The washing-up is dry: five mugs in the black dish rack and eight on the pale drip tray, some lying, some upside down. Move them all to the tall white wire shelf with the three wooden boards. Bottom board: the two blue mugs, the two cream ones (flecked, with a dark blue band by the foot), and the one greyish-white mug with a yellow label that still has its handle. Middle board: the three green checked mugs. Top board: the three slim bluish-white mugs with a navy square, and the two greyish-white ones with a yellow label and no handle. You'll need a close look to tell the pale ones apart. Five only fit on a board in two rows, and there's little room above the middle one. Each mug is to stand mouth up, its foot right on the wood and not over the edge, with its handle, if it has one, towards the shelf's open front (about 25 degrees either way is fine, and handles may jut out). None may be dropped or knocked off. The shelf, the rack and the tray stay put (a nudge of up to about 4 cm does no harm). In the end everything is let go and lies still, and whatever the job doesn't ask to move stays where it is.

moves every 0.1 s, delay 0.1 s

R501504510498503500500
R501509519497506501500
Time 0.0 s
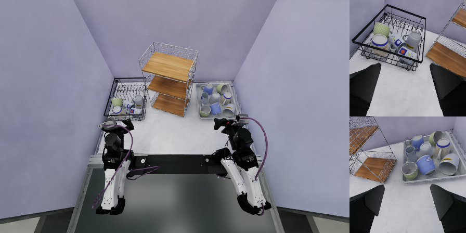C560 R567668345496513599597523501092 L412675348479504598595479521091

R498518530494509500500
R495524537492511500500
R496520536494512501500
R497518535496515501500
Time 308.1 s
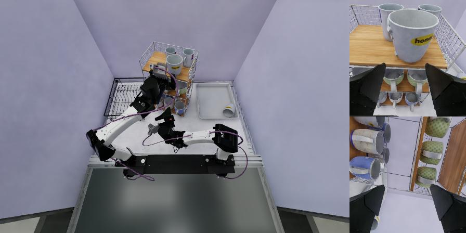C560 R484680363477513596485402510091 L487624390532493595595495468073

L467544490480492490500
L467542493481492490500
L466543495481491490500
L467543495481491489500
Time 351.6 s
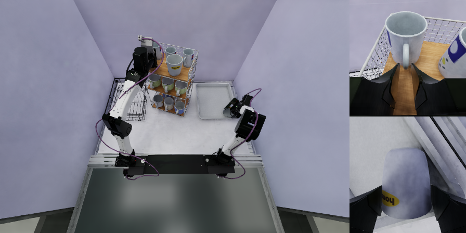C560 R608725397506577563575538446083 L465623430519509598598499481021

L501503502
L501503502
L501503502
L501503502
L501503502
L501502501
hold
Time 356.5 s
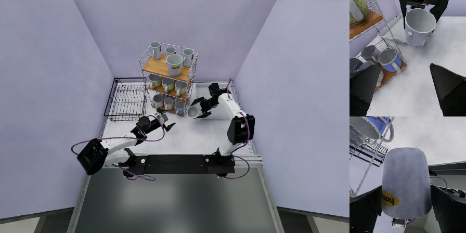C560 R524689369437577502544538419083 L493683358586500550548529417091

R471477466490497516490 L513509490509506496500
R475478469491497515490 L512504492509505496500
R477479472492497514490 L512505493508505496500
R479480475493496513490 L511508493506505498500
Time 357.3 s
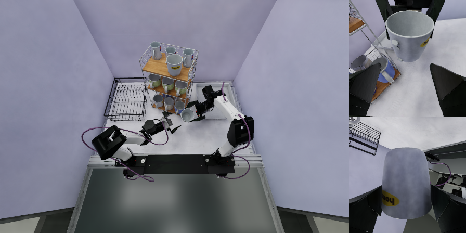C560 R515686361430571492543532416083 L501689357590493544543534416091

R490483485498498510490 L503506495503502500500
R492483486498498510490 L503507495502502501500
R492483486498498510490 L502506495
R492483485499497510490 L501504495
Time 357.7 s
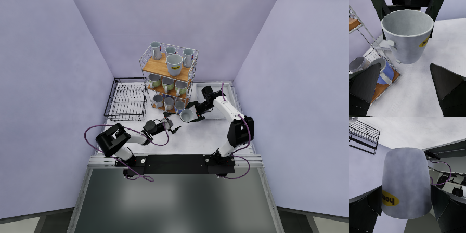C560 R514686360430571491543532415083 L502691357590492543542534416091

R492484485499497509490 L501501495
R493484487499497509490 L500500495
R494487491499498507490 L500501495
R496492495498499505490 L500501495
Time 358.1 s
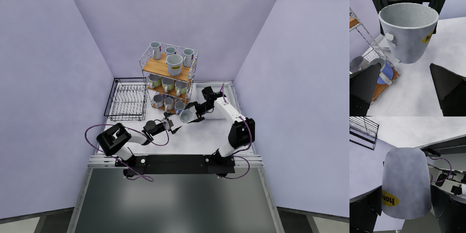C560 R513683357426567490542535416083 L502691357590492542542535416091

R498498498498499503490 L500501496
L499502497
L498504498
R500502501 L498505498
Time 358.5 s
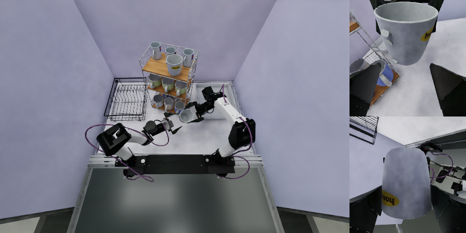C560 R512681357424564489542535416083 L503690356591491541542536416091

R500503501 L498504499
R500503501 L499502500
R500503501
R500503501
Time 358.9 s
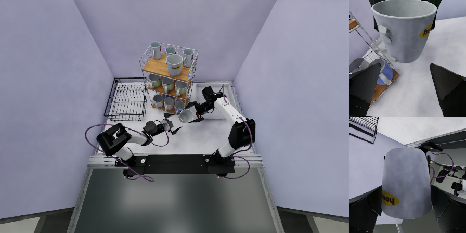C560 R512681357424564489542535416083 L502691356591492541541536416091

R500503501
R500503501
R500503501
R500502501
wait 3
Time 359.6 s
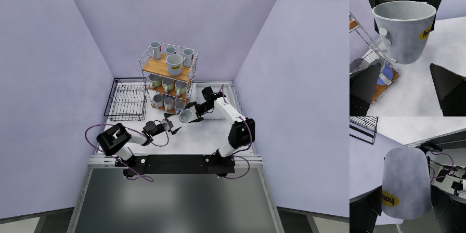C560 R512682357424564488542534416083 L502691356591492541541536416091

hold
L509497504500500499500
L515494507
L516493508
L519490510
L518491509
L518494510
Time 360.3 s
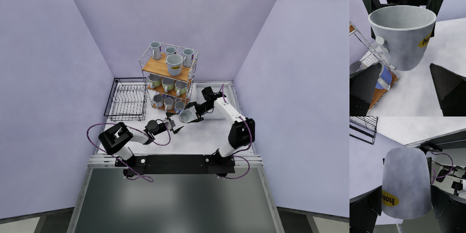C560 R512682357424564488542534416083 L507690357592492539540536416091

L516495510
L513495510
L509495509
L509495508
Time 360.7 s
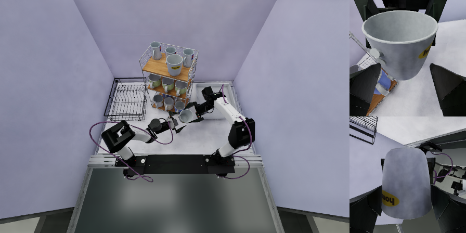C560 R512682357424564488542534416083 L510690358592492539539536415091

L510495509501498498500
L512494509
L511494509
L508491507501498498500
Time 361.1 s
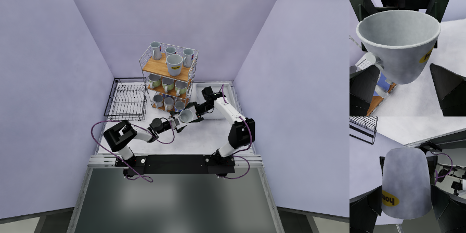C560 R512682357424564488542534416083 L512691359592493539539536415091

L505490506501498497500
L504491506501498498500
L504492506501498498500
L504492506501498498500
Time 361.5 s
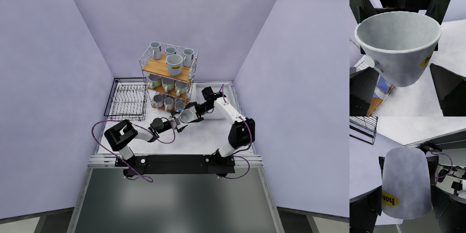C560 R512682357424564488542534416083 L513690359592493539539536415091

L503493505
L502497503500499499460
L500501501500499500460
L500501500500500500460
